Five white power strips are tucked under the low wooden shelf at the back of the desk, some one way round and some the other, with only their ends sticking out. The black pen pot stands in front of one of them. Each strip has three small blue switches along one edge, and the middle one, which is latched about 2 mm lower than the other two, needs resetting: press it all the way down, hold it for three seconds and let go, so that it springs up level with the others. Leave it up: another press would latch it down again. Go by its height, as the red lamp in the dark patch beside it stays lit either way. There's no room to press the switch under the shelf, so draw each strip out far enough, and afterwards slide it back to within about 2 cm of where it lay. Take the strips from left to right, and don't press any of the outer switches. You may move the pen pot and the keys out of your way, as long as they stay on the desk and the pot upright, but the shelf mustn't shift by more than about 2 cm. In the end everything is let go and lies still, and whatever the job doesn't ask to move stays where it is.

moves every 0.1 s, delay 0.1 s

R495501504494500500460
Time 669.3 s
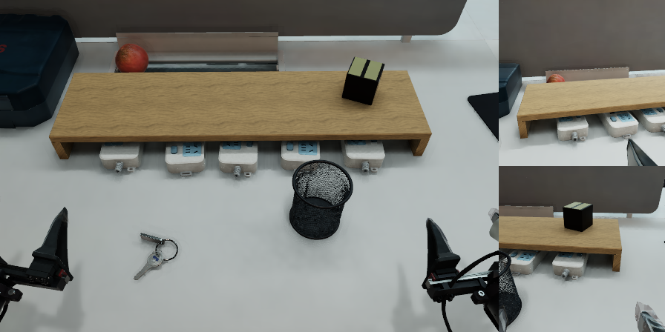C550 R567618326483511598599503516088 L430609325516494599599502484088

R490503508489500500460
R483501515480502500472
R478500520474503501491
R476502523470504501500
R476507521468504501500
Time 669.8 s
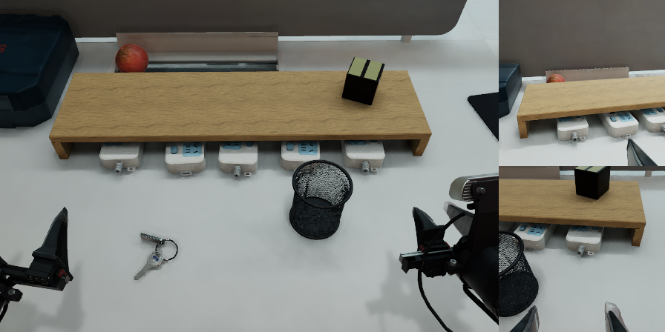C550 R556620333483546587598508516046 L430609325516494599599502484088

R475508520468504501500
R475509518467504501500
R474509517467503501500
R473510515466502501500
R476509511469502501500
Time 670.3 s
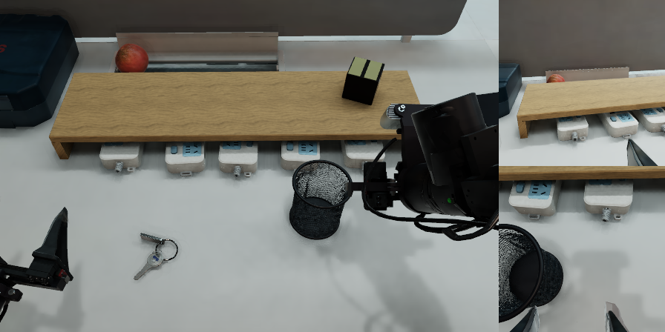C550 R543623344485584553599513506046 L430609325516494599599502484088

R480508507472501500500
R486505503479501500500
R491504500485501500500
R497502497491501500500
R500500497496501499500
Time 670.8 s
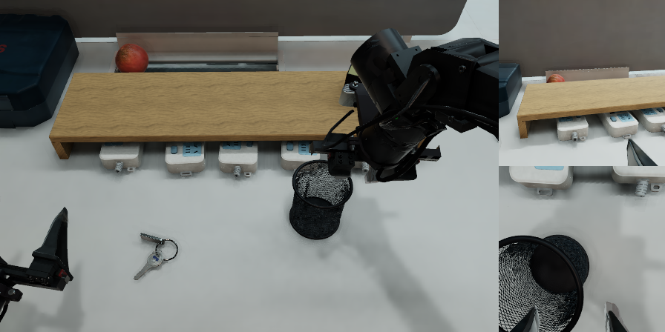C550 R536625348486596526599515501046 L430609325516494599599502484088

R501499497
R501499498
R502500498
R502500499
hold
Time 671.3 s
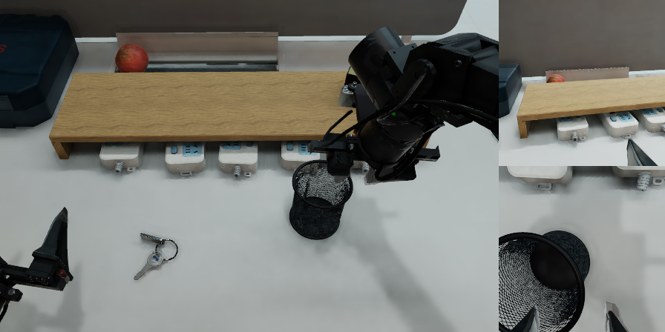C550 R536625347486596525599514500046 L430609325516494599599502484088

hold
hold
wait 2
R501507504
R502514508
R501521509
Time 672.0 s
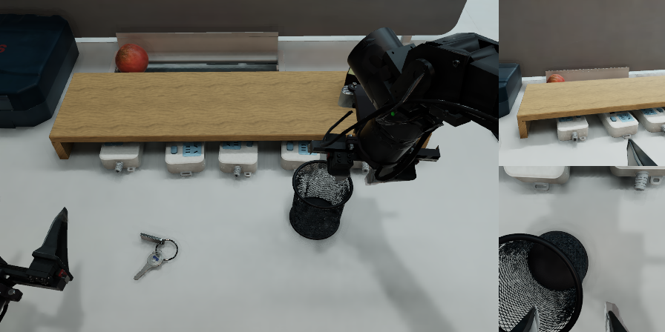C550 R536627348487596525599513500046 L430609325516494599599502484088

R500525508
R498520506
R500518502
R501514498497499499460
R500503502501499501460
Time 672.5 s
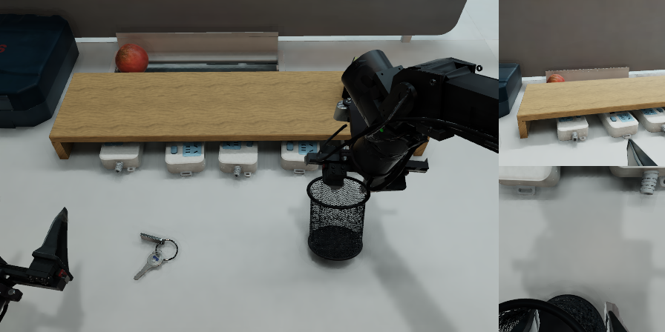C550 R536635350487596524599513499032 L430609325516494599599502484088

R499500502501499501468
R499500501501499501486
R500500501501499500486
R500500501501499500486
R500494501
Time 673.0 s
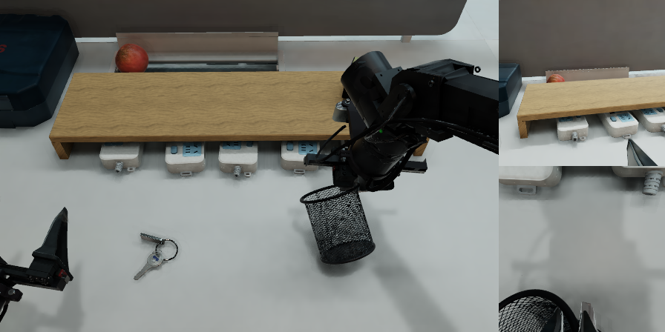C550 R536635350487596524599514500015 L430609325516494599599502484088

R500488501
R501481498
R503478495
R503485495499500500489
R502493496499500500489
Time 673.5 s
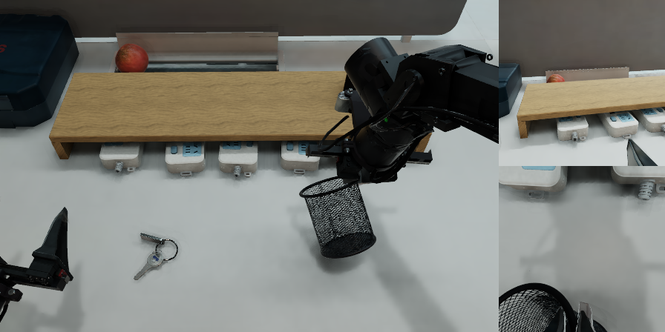C550 R536629350486596525599514500012 L430609325516494599599502484088

R501497497499500500489
R500497498
R500497498
R500497499
R500497499
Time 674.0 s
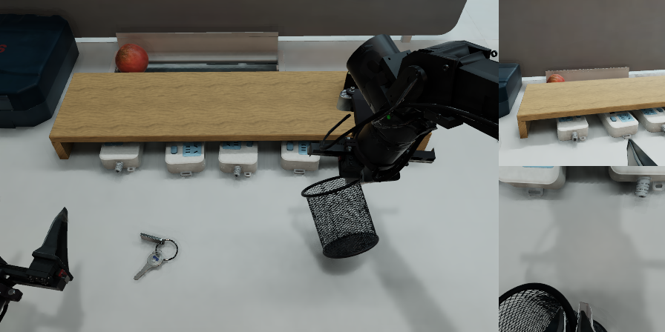C550 R537629350487596524599513500012 L430609325516494599599502484088

hold
hold
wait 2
R503499496504500502490
R506498492507500503490
R510495487513500506490
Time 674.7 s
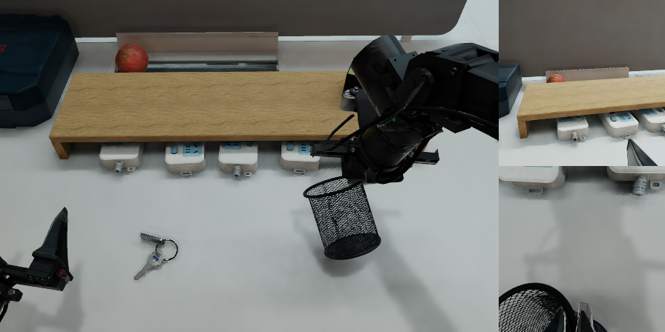C550 R538628347485595528599515500012 L430609325516494599599502484088

R512493484518500509490
R514492483521500510490
R513493484522499510490
R513496484522499510490
R512497484522499510490
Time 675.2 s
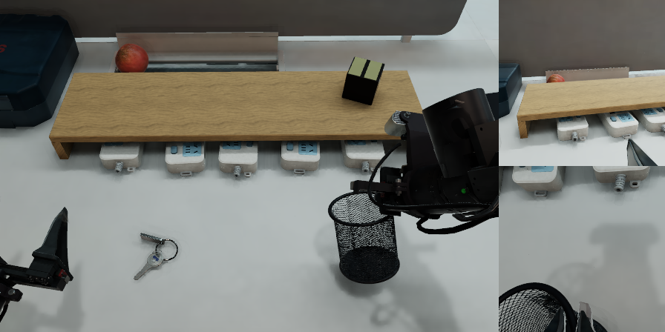C550 R546626337472579554596529507012 L430609325516494599599502484088

R512499484522499510490
R513500484522499510490
R511501485520499509490
R509501487518499508490
R506500491515498507490
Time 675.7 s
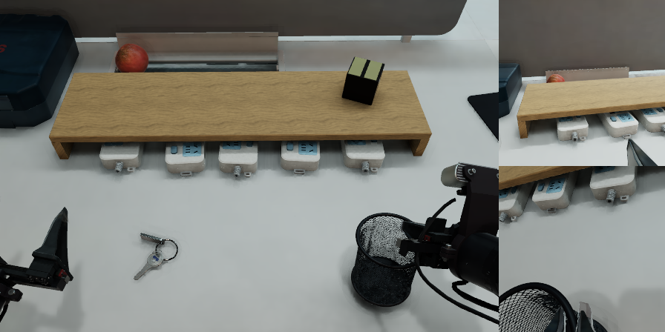C550 R554628327463554576590540516012 L430609325516494599599502484088

R504500493512498505490
R501498498507498503490
R499497501503499501490
R498497502
R499498502
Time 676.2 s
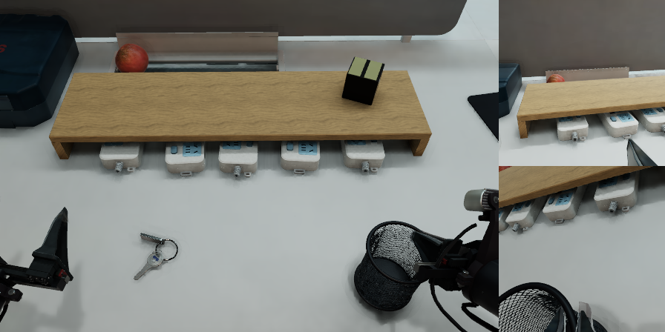C550 R555628325460545580588542521012 L430609325516494599599502484088

R500498502
R500498502
R500499502
hold
hold
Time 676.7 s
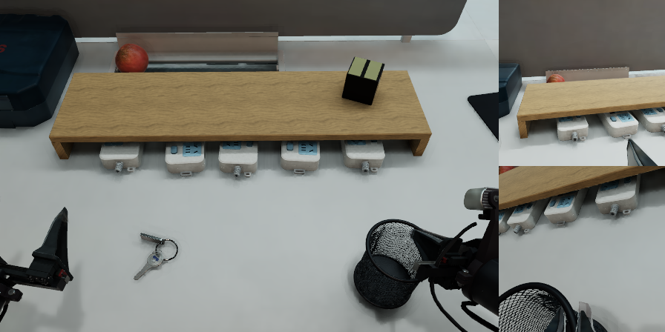C550 R555628326460544580588541521012 L430609325516494599599502484088

hold
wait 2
R500504500
R500508500
R500509500
R500507500
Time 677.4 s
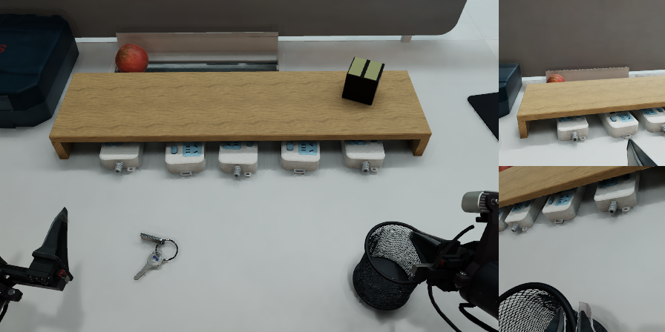C550 R555631326460544580588542521012 L430609325516494599599502484088

R500504501
R500503501
R500501500501500500529
R500500500501500500529
R500500500500500500522
